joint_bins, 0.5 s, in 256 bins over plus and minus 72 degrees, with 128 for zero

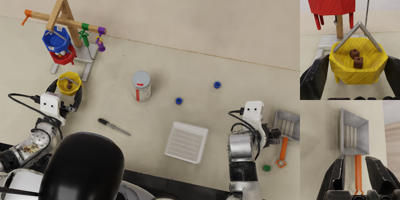R joints -32 -61 16 1 50 72 -35, 305 -377 53, 47 -64 -61, -5 -71 70, 26. L joints 0 59 -36 -13 -46 -25 31, 302 198 64, 99 -4 -13, -4 -100 -2, 64. Camera -22 -115 992, 34 8 -94, 24 -97 0

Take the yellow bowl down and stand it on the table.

128 128 128 128 128 128 128 80 103 104 114 139 138 146 124 71
